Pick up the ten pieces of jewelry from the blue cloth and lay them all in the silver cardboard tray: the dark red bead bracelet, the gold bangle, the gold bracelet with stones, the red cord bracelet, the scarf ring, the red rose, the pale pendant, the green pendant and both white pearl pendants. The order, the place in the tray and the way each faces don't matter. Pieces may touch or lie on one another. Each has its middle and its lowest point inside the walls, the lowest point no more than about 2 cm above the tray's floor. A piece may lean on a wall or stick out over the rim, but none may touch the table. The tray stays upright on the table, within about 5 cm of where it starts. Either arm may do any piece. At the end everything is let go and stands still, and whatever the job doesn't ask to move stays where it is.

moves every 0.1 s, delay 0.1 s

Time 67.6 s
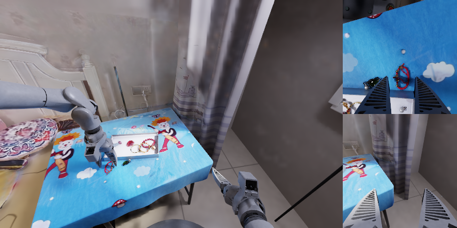C536 R564641339515545588599499484119e548581180 L418663356502600500401502487068e405518305 E500536

L501510501
L501507502
L501504502
L500501502
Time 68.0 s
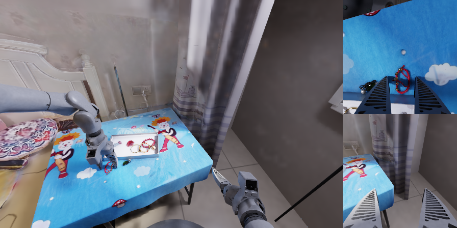C536 R564641339515545588599499484119e548581180 L418666355502600500401502487068e406520306 E500536

L501500502
L501500502
L500500502
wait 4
L500500500500500500460
L500500500500500500460
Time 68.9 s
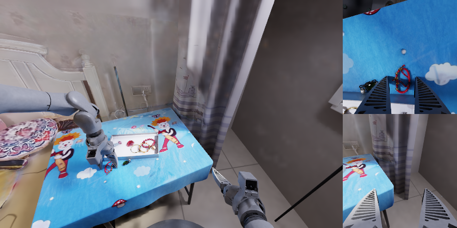C536 R564641339515545588599499484119e548581180 L418666356502600500401502487051e406520306 E500536

L500500500500500500460
L500500500500500500474
L500500500500500500477
L499501499499500500486
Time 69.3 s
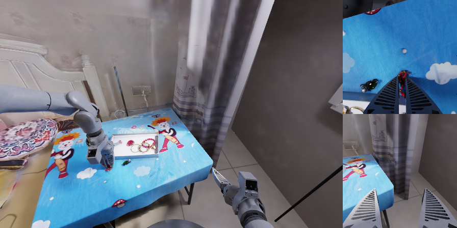C536 R564641339515545588599499484119e548581180 L419666356502600501401503487015e406520306 E500536

L499501499499500500486
L500501499500500500486
L500492497
L500482495
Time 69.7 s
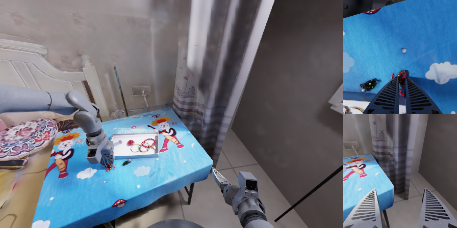C536 R564641339515545588599499484119e548581180 L418664356502600501401502487015e405518305 E500536

L503466501500502500490
L506456506500505500490
L512468531502513500490
L518484552504519500490
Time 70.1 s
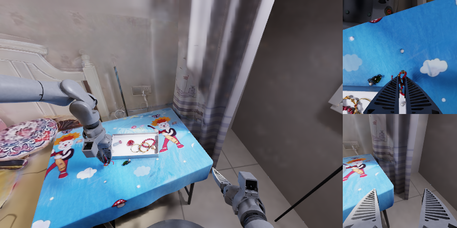C536 R564641339515545588599499484119e548581180 L420651365502600503400502499015e411515308 E500536

L519501557503523502490
L519511554502524502490
L516528533501519501490
L513540516501515501490
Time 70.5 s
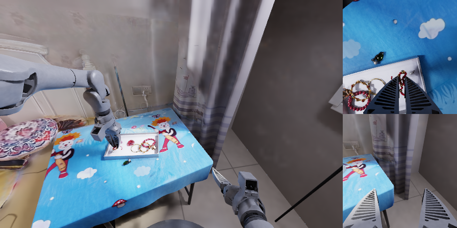C536 R564641339515545588599499484119e548581180 L424655383501600507403500526015e424519316 E500536

L506533504501508501490
L504519500
L501507499
L501503499
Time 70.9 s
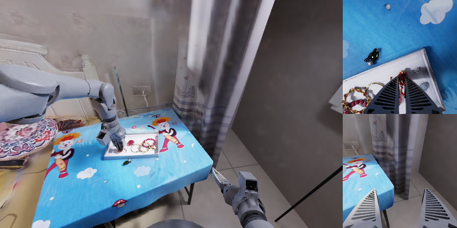C536 R564641339515545588599499484119e548581180 L425664384501600508405498532014e430525318 E500536

hold
hold
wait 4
L500501499500500500540
L500500499500500500540
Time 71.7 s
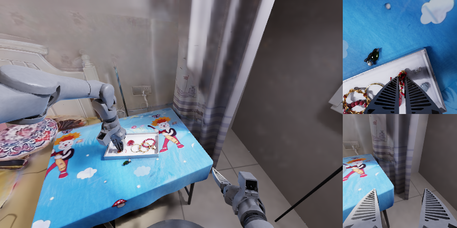C536 R564641339515545588599499484119e548581180 L425664384501600508406498533021e430525318 E500536

L500499500500500499540
L500499501500500499516
L499488502500500500508
L498478502
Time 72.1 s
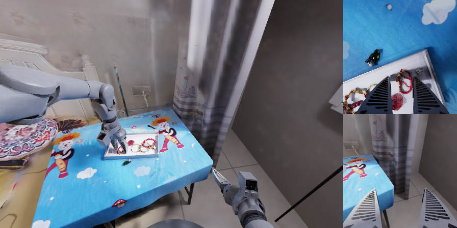C536 R564641339515545588599499484119e548581180 L426663384502600508406499533061e428523318 E500536

L507469485498500500500
L517465468497500499500
L522476457496500499500
L522490454496500499500
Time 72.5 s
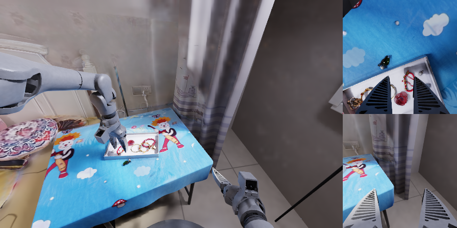C536 R564641339515545588599499484119e548581180 L432653370501600503405500533061e421515314 E500536

L518498463496501499500
L513499475497501499500
L506499488
L502499497
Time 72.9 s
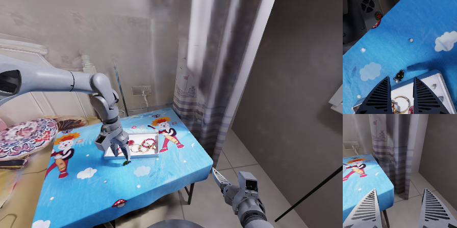C536 R564641339515545588599499484119e548581180 L436653361502600499406502534061e416512311 E500536

hold
hold
L500507501500499499479
L500514500501499499479
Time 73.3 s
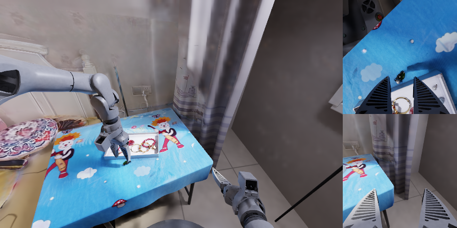C536 R564641339515545588599499484119e548581180 L437653361503600499406503533051e416513311 E500536

L499522500501500500490
L498525499
L499522499
L499518500
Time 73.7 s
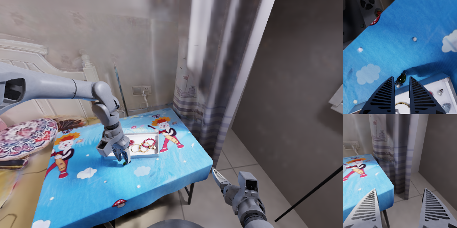C536 R564641339515545588599499484119e548581180 L437662361504600499405504532039e416518312 E500536

L499513501
L499511500
L499507500
L498505500
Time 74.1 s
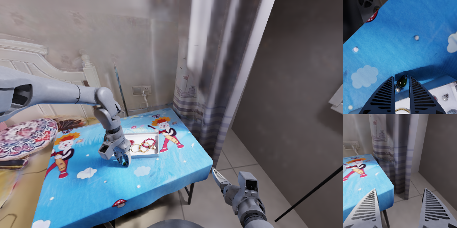C536 R564641339515545588599499484119e548581180 L437665361504600499405504532039e417520313 E500536

L498503501
L498502501
hold
hold
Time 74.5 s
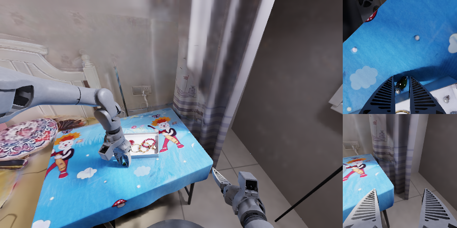C536 R564641339515545588599499484119e548581180 L437666361504600499405504532039e418520313 E500536

hold
hold
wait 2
L500500500500500501495
L500500500500500501495
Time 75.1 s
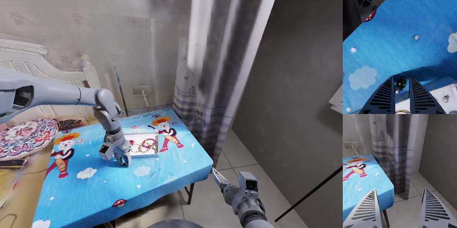C536 R564641339515545588599499484119e548581180 L436666361502600500406502533038e418520313 E500536

L502500499499500500495
L502500499499500499495
L501500499500500500495
L499500500500500500495
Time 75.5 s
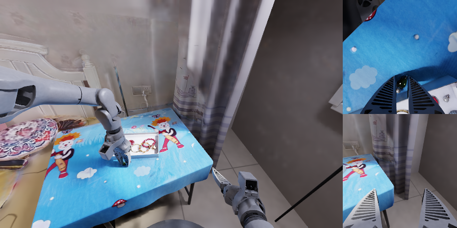C536 R564641339515545588599499484119e548581180 L436666361502600499406502533029e418520314 E500536

L501500500500500500495
L500499501500500500495
L500500500500500500495
L501500500500500500495
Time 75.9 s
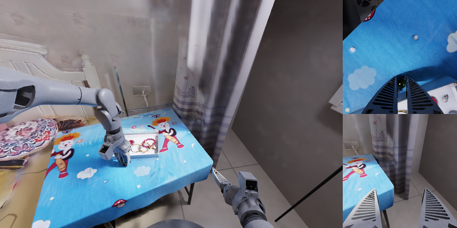C536 R564641339515545588599499484119e548581180 L436666361503600499406503533022e418521313 E500536

L500500500500500500495
L501500500500500500495
L501500500500500500495
L501500500500500500495
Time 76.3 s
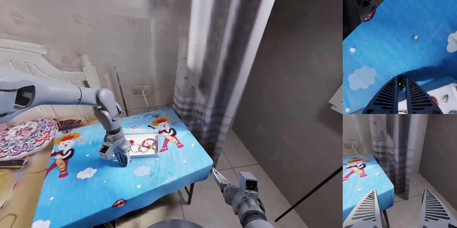C536 R564641339515545588599499484119e548581180 L436666361502600499406503533020e418520313 E500536

L500500500500500500507
hold
hold
hold
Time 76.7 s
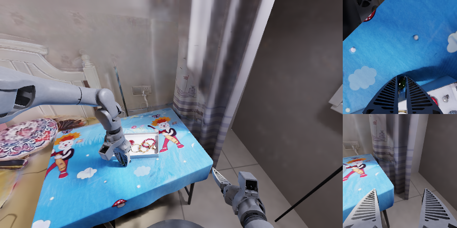C536 R564641339515545588599499484119e548581180 L436666361502600499406503533020e417520313 E500536

L498499497500500500490
L497499495
L494499492
L493499490
L495495493
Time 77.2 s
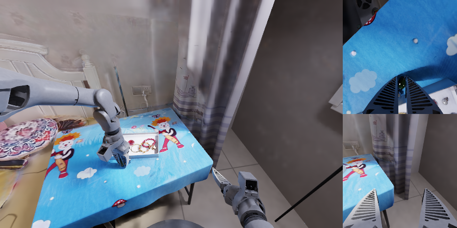C536 R564641339515545588599499484119e548581180 L435666358502600499406502534019e415519312 E500536

L497491497
L497482498500497500490
L496474496501495500490
L503469518502488500490
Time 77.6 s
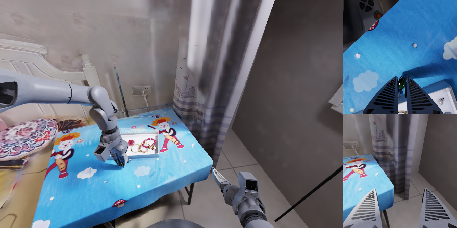C536 R564641339515545588599499484119e548581180 L435659356503600500405503530019e414516311 E500536

L510469539503482499490
L516482559505480500490
L519496567505480500490
L516520552503484501490
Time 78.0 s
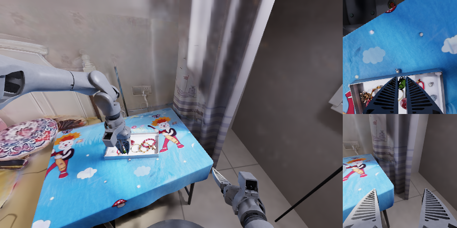C536 R564641339515545588599499484119e548581180 L442652379503600506400503500019e424518315 E500536

L512538534502488501490
L508535513501494500490e526533509
L505522502
L499510499
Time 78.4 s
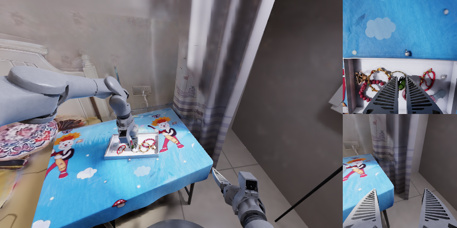C536 R564641339515545588599499484119e548581180 L445662384503600508400504492019e434526319 E500536

L498504501
L499502502
L498501501
L498501501
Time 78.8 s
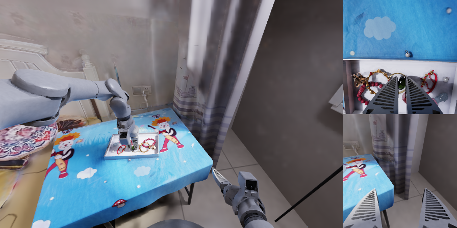C536 R564641339515545588599499484119e548581180 L445663384503600508400504492019e435527319 E500536

L498501501
hold
hold
hold
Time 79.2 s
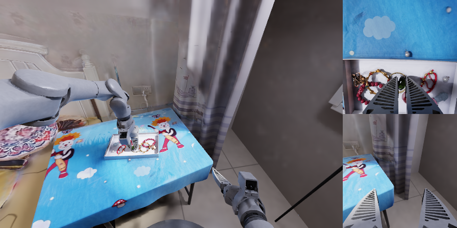C536 R564641339515545588599499484119e548581180 L445663384503600508400503492019e435527319 E500536

hold
L500500500500500500514
L500499500500500500512
L500491500499500500510
L500484501
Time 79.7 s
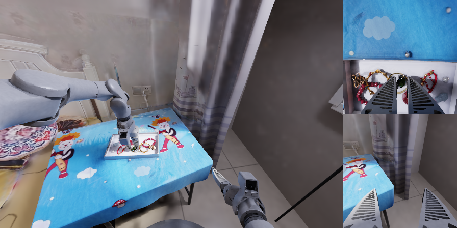C536 R564641339515545588599499484119e548581180 L444661384502600508400503492029e433525319 E500536

L501474490498500500500
L500468478497501499500
L497477469497501499500
L495490464497500499500
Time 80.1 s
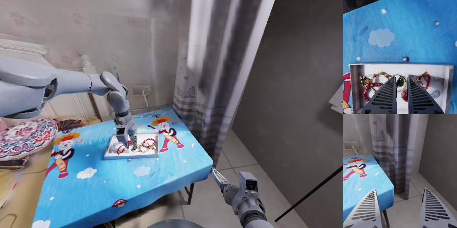C536 R564641339515545588599499484119e548581180 L444653376502600504400502494029e427519317 E500536

L496497469497500499500
L497499478497500499500
L499499489
L501500495
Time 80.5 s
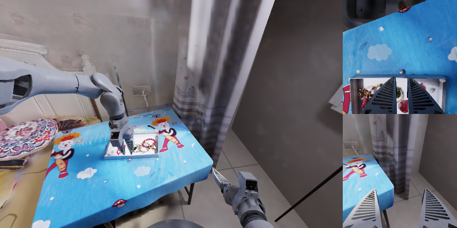C536 R564641339515545588599499484119e548581180 L442652368502600501400503494029e419516313 E500536

L501500497
L501500497
L501500498
hold
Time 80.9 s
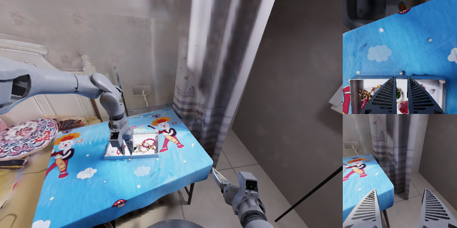C536 R564641339515545588599499484119e548581180 L442652367503600501400503494029e419516313 E500536

hold
hold
hold
L500505497500499500500
L499510494
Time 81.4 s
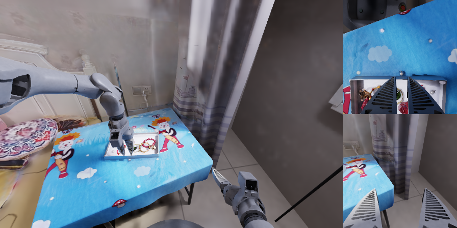C536 R564641339515545588599499484119e548581180 L442653367503600501400503493029e418516313 E500536

L499516495
L499520498
L498520500
L499519500
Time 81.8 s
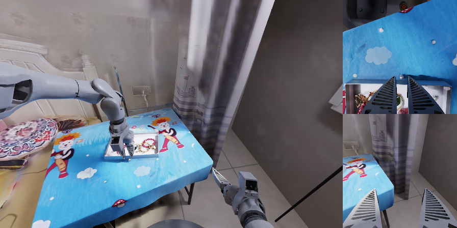C536 R564641339515545588599499484119e548581180 L443659365503600500400503492029e419519314 E500536

L499515501
L499512502
L499510503
L500510502
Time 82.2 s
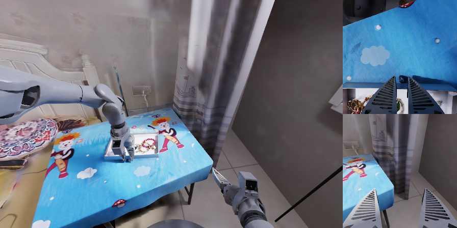C536 R564641339515545588599499484119e548581180 L442664366503600500400503492029e421522315 E500536

L500508501
L500506502
L500503502
L500501502
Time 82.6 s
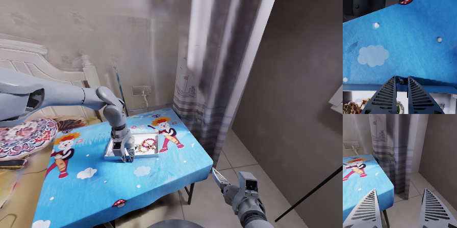C536 R564641339515545588599499484119e548581180 L442666366503600500400503492029e421524315 E500536

L500501502
hold
hold
hold
hold
